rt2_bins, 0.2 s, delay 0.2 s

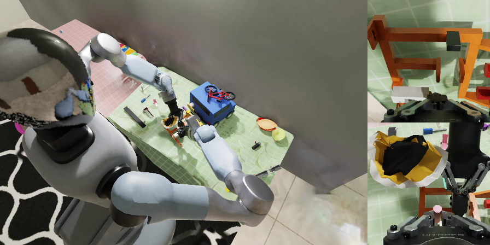R 428 41 103, 12 68 -72, 98 -18 -1, 11. L 464 40 57, -18 -65 -74, 98 -21 -5, 0. Camera -15 -393 1122, 41 36 -84, 67 -75 0

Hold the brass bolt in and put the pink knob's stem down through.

0 129 128 125 128 128 128 255 128 128 128 128 128 128 255
